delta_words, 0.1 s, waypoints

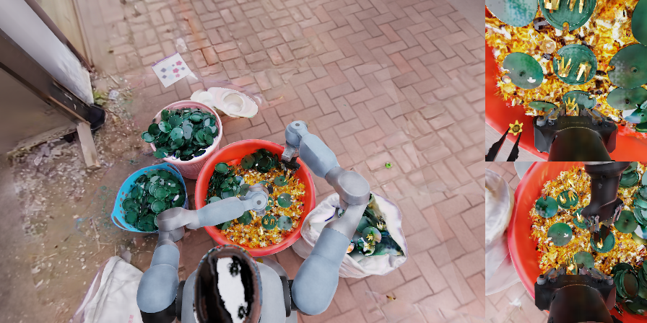R 208 1285 470, -1 95 -32, -86 15 49, 20. L 110 1358 450, 23 84 48, -97 23 6, 23. Camera 1774, -1 92 40, 100 1 0

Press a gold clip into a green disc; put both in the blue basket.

R right 1 away 1 tipaway 0 close 20 L right 0 tipaway 0 close 23
